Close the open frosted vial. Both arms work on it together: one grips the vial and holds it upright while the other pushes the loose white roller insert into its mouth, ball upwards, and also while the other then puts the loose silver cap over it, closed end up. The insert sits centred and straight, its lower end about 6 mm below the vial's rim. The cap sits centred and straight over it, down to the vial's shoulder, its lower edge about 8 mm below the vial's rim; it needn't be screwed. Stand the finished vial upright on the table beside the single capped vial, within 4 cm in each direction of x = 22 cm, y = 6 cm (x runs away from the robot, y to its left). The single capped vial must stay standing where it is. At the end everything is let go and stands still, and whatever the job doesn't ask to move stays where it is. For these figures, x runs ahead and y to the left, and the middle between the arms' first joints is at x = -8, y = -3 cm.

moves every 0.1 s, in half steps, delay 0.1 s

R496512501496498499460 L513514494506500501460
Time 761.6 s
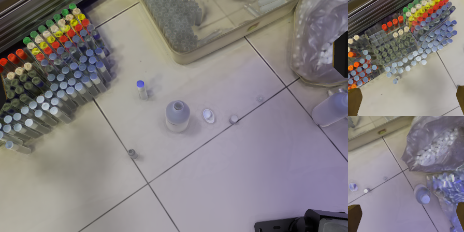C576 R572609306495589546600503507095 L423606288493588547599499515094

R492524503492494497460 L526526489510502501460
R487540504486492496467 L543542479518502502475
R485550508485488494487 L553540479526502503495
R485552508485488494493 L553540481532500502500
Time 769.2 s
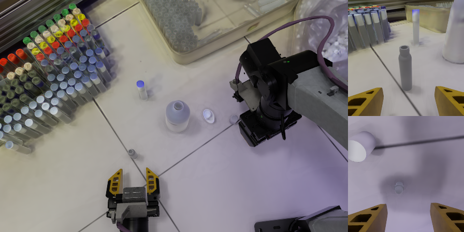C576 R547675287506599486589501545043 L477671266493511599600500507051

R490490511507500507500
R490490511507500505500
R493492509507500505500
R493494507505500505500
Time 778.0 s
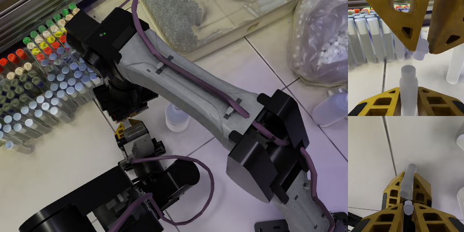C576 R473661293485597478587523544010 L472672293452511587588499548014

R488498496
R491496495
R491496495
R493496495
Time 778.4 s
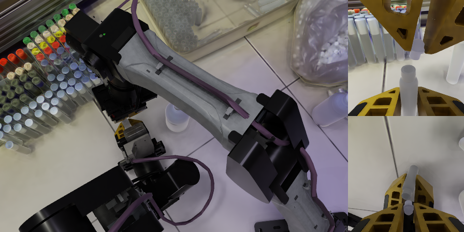C576 R473661293484596478587524543010 L472672293452511587588499548014

R494498497
R496498497
hold
hold
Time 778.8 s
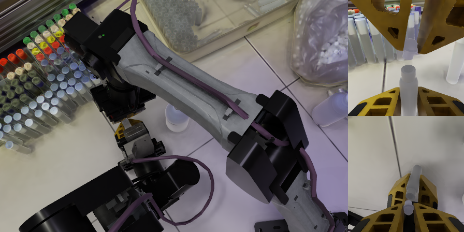C576 R472661293483596478587525543010 L472672293452511587588499548014

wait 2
R500502498
R500504498
R500508498
R500508500
R500506502
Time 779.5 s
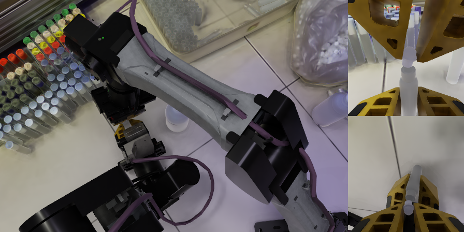C576 R472663292484596477587525543010 L472672293452511587588499548014

R500502502
R497500504
R500500502
hold
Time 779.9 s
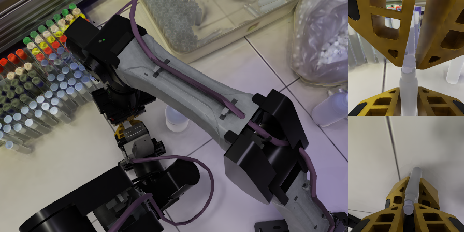C576 R472663292484596477587525543010 L472672293452511587588499548014

hold
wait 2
R507500507
R513500512
R516502514
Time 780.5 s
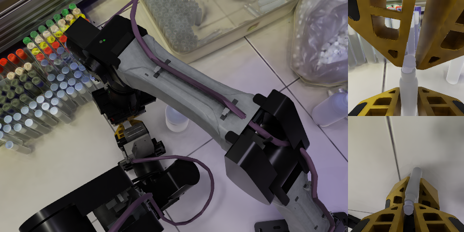C576 R472663292483596477586525543010 L472672293452511587588499548014

R520502515
R524504517
R526504518
R524500515
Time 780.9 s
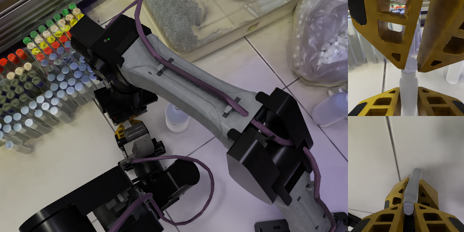C576 R472665292481595476586528543010 L472672293453511587588500548014

R524498515503498494500
R519500513505498495500
R515500510505498495500
R511500508505500495500
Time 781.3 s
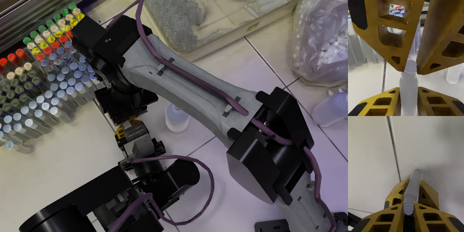C576 R472665292480595475586529543010 L472672293453511587588500548014

R507502505505500495500
R502502502505500495500
R500502502505500495500
R502502502505500495500
R501502504505500495500
R501502504505500495500
R501502504505500495500
R501502504503498494500
R501502504503498494500
R501502504
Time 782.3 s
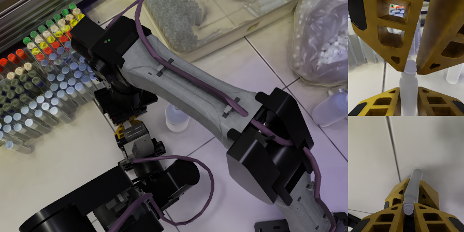C576 R472664292481595477586527543010 L472672293453511587588500548014

R501504504
R504504503
R502504502
hold
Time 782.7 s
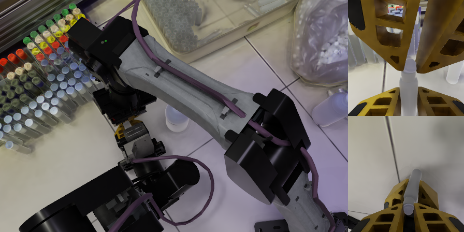C576 R472665292483596477586526544010 L472672293453511587588500548014

hold
hold
hold
R502502502500502500527
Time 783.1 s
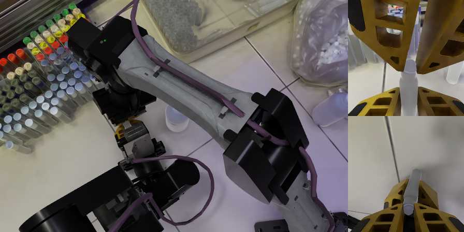C576 R472665292483596477586526544010 L472672293453511587588500548014

R502502502500500500527
R500502500500500502515
hold
hold
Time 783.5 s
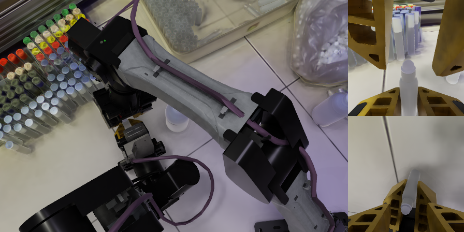C576 R472665293484596478586525544036 L472672293453511587588500548014

hold
R498478500506502501500
R498454500512502500500
R499422508521504497500
R500392512527504497500
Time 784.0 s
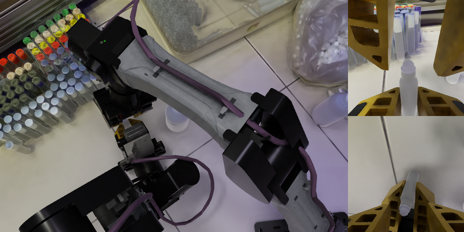C576 R472663293485597480587522544036 L472672293453511587588500548014

R523382537533504496500
R553392557535504493500
R578414563534504490505
R590420568531504492505
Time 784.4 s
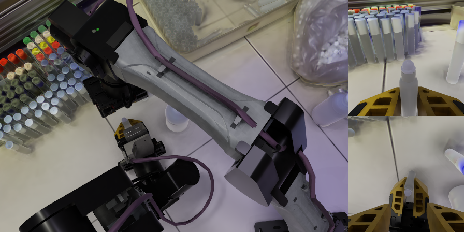C576 R474652300487599494588515545038 L472672293453511587588500548014

R588422564533502494500
R563438541525498497500
R566456521517496496500
R575468512508494497500
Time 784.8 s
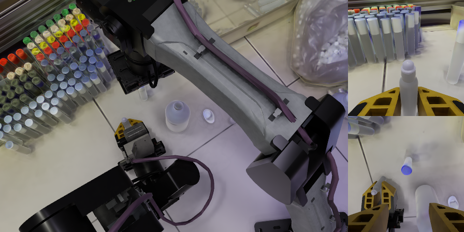C576 R485645308490599504590507543040 L472672293453511587588500548014

R590470508506494497500
R567462513510496501500
R565460513512496504500
R567464509510494503500
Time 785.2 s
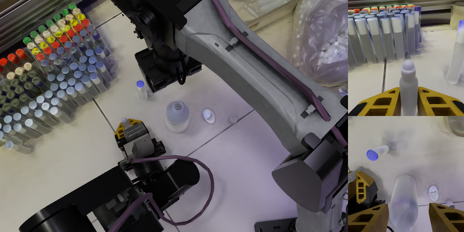C576 R498645309493600503590505543040 L471672293452511587588500548014

R585472501508494503500
R566470505508496503500
R566470505508494503500
R566472505508492503500
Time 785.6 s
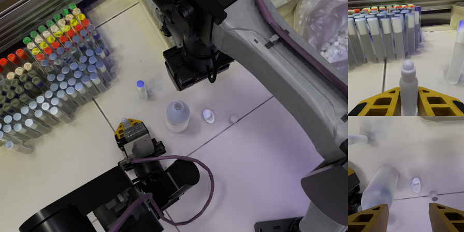C576 R510644310494600502590504543040 L471672293452511587588500548014

R583478499506492501500
R564476500506494503500
R559486494506494503500
R559502484502494500500
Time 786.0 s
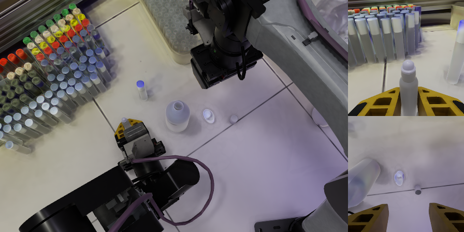C576 R521644310495600502590504543040 L471672293452511587588500548014

R566516472498494498500
R556530471495494495500
R538540469495494495500
R525550463495494495500
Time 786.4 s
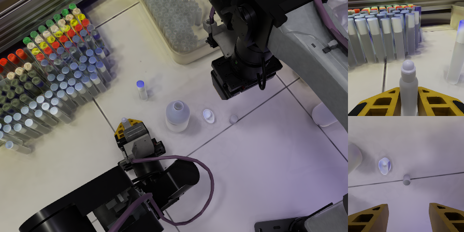C576 R531652304500600493590503543040 L471672293452511587588500548014

R513532476
R510528485504496501500
R505526495506496503500
R505532491504496501500
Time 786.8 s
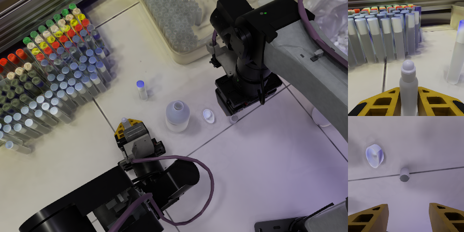C576 R533661299503599488590503544040 L471672293452511587588500548014

R505530491
R503522496506496501500
R502518500506496501500
R499512504508496503500
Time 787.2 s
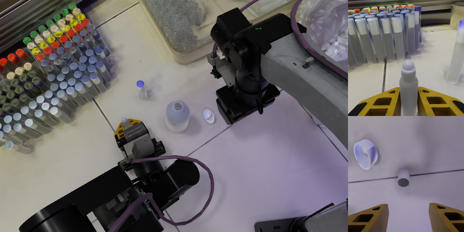C576 R534667297504599486590503544040 L471672293452511587588500548014

R499512504506496503500
R499512504506496501500
R499510504
R499512504
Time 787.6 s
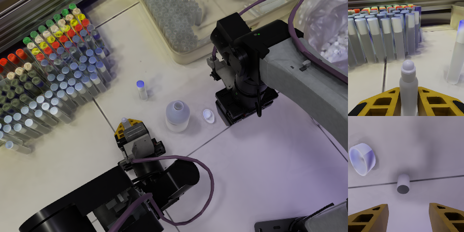C576 R534669297503599488590503544040 L471672293452511587588500548014

R500512502
R500508500
R500504500
hold
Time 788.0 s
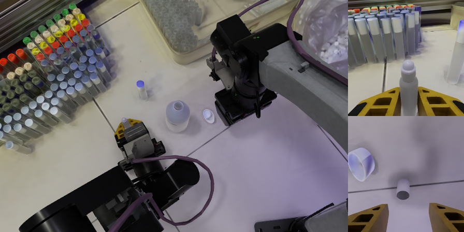C576 R534671297502599489590503544040 L471672293452511587588500548014

hold
R503500496
R503500496
R503500496
hold
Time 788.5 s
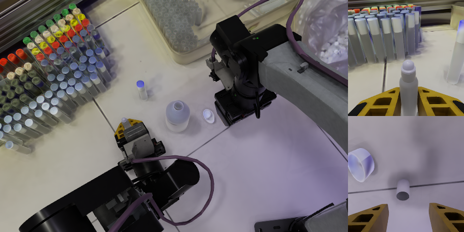C576 R534671297503599489589502545040 L471672293452511587588500548014

hold
hold
R495508495500500500489
R491516493500500500489
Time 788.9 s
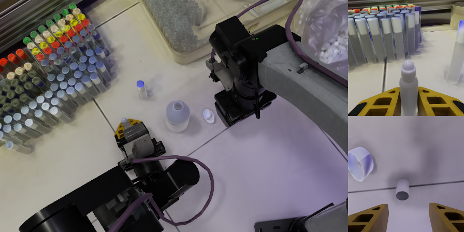C576 R534671297503599489589502546036 L471672293452511587588500548014

R487522490500502500494
R488518496
R492518501
R495518505
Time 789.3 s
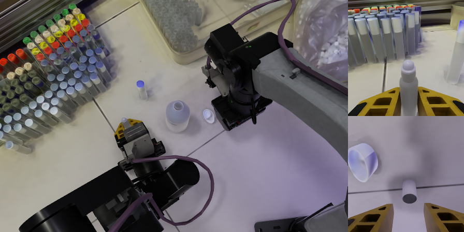C576 R533674295504599489588502547030 L471672293452511587588500548014

R497522504
R497522504
R497522504
R497516504
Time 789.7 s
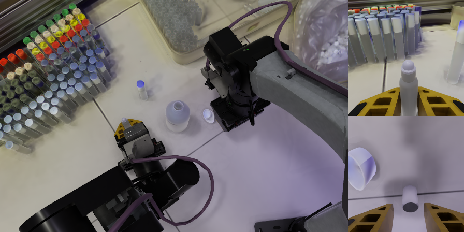C576 R533676295504599489588502547030 L471672293452511587588500548014

R497510504
R497504504
R497504504
R498504502
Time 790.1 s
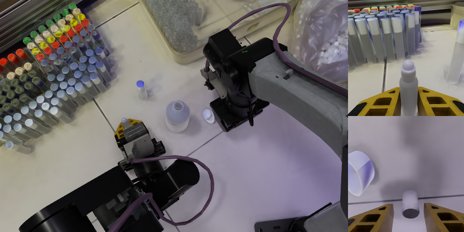C576 R533677296504599489588502547030 L471672293452511587588500548014

hold
hold
hold
hold
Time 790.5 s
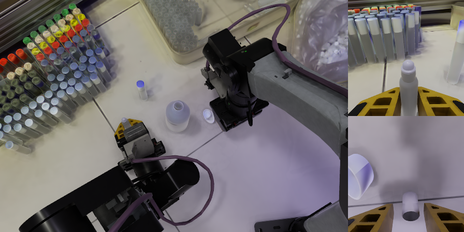C576 R533678296504599489589502545030 L471672293452511587588500548014

R500500500500500502480
R500498500500498502480
R500500500500498502490
hold
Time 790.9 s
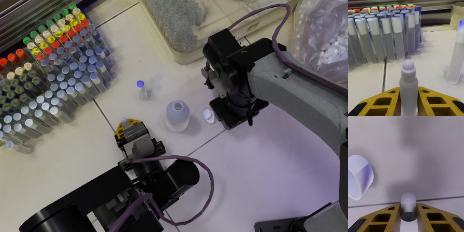C576 R532678296504599490589502545015 L471672293452511587588500548014

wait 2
R500474498500498500506
R500450498
R497410504
R494376515
R490350533513500510500
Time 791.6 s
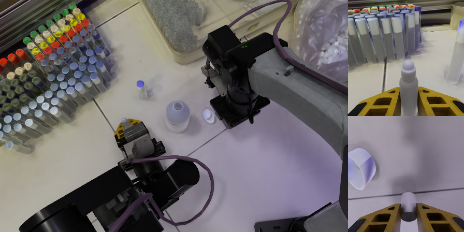C576 R532671297504599489589502545015 L471672293452511587588500548014

R489344541516500516500
R484350542516500518500
R476356547517500520500
R452396528510498515500
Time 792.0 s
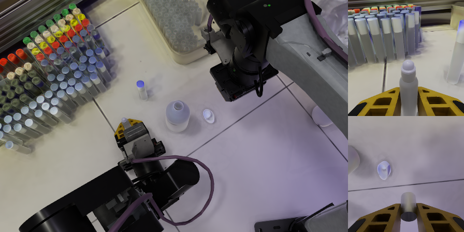C576 R527648308494600502589505545015 L471672293452511587588500548014

R434438509503498510500
R422476496494500503500
R439494490492502501500
R436490496496506503500
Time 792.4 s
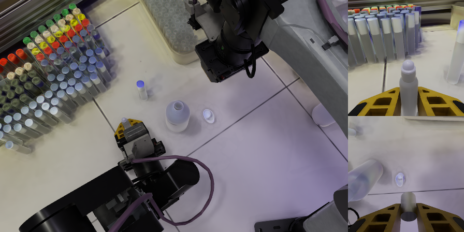C576 R516641310490599503587507549015 L471672293452511587588500548014

R432486497499508504500
R415484501503508506500
R428490499501506504500
R432492499501506504500
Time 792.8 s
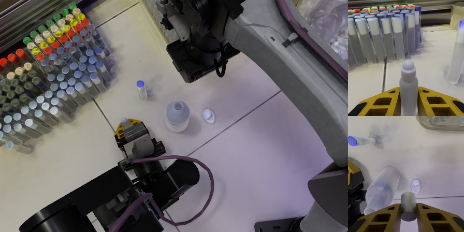C576 R504640309489599503587508549015 L471672293452511587588500548014

R429490501501508504500
R417488503501508506500
R432490499501506504500
R433502485496506503500
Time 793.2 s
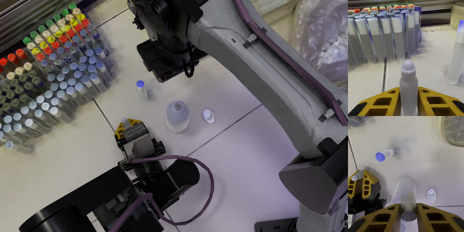C576 R492640310486599504587510548015 L471672293452511587588500548014

R437512475490506501500
R427518470486504500500
R429530454480502499500
R445538442474502497500
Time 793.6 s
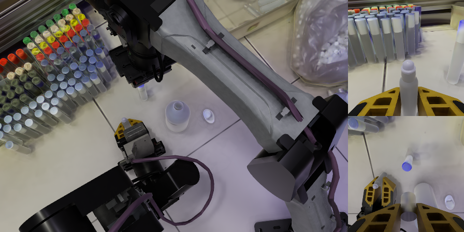C576 R481644307486599499587512548015 L471672293452511587588500548014

R462538438470504496500
R472526452476504499500
R477522463482504500500
R480518469486504500500
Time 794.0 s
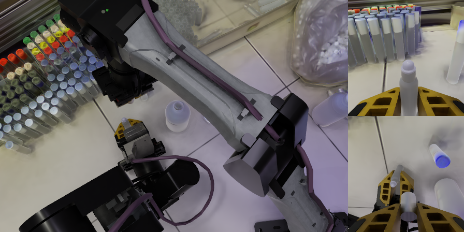C576 R476650299489599487587516547015 L471672293452511587588500548014

R482520471488502500500
R483524474488502498500
R486526480490502499500
R488526486494502499500
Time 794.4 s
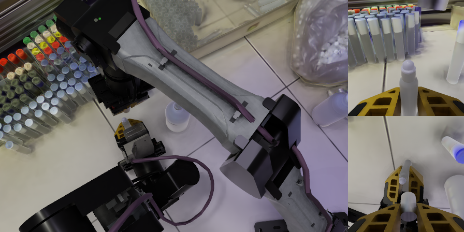C576 R474653295489598482587518546015 L471672293452511587588500548014

R489526489
R489522490
R487516492
R487508494
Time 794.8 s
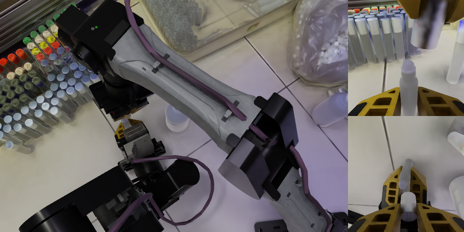C576 R474657293491598480587517545015 L471672293452511587588500548014

R486500496501504504500
R488492498501504504500
R490490499501502504500
R492490497
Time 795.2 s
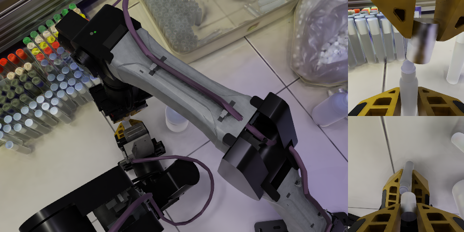C576 R474659293491598480588517545015 L471672293452511587588500548014

R492490497
R492490499
R494490499
R496490501
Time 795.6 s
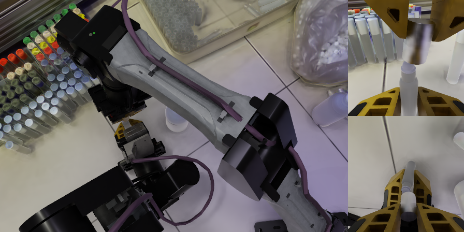C576 R473659293491597480588518545015 L471672293452511587588500548014

R496490501
R498490502
R498492502
R500496500
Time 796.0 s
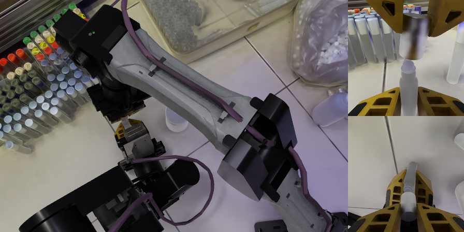C576 R473658293490597480588518544015 L471672293452511587588500548014

R500496500
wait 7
R502504498
R501510496
R501514496
R500516498
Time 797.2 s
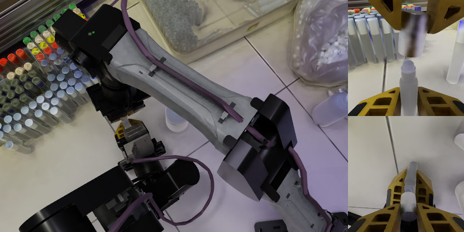C576 R473659292490597480588518545015 L471672293452511587588500548014

R500514500
R500510502
R500510502
R500506502
